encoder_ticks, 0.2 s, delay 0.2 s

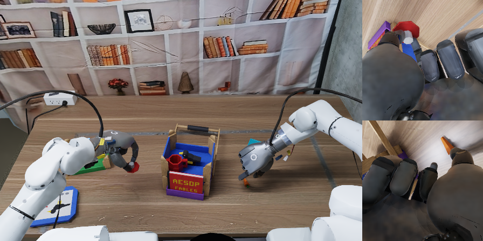R joints 4 -56 -75 -79 -113 56 -55, 480 -212 58, 34 2 -94, 7 -100 0, 32, tips -61 -143 232, -59 -184 231, -28 -136 138, -7 -141 132, 7 -152 120. L joints 69 54 -6 -131 33 -3 -43, 449 194 183, -2 -9 -100, 99 -12 -1, 14, tips -60 156 218, -61 179 218, -32 148 126, -15 158 120, 5 162 111. Camera -182 47 963, 73 -2 -68, -4 -100 -1
2096,1407,1194,1151,761,2683,1426,32,-61,-143,232,-59,-184,231,-28,-136,138,-7,-141,132,7,-152,120,2832,2665,1984,562,2422,2011,1564,14,-60,156,218,-61,179,218,-32,148,126,-15,158,120,5,162,111

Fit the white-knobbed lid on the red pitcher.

2096,1407,1194,1151,761,2683,1426,34,-61,-143,232,-59,-184,231,-28,-136,138,-7,-141,132,7,-152,120,2657,2617,2159,488,2501,2185,1466,11,-60,156,218,-61,179,218,-32,148,125,-15,158,120,5,162,111
